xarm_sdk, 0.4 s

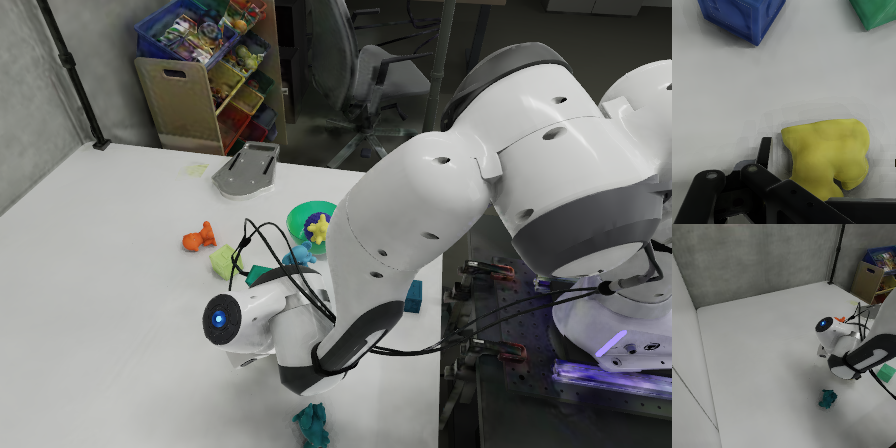R 537 38 28, -20 -51 -84, -98 19 11, 88. Camera 393 504 813, 12 -71 -70, -99 -17 0
arm.set_servo_cartesian([537.2, 38.3, 27.9, 172.4, -32.1, -97.1])
arm.set_gripper_position(850)

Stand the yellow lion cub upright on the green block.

arm.set_servo_cartesian([539.4, 41.4, 15.6, 170.3, -30.1, -96.4])
arm.set_gripper_position(810)
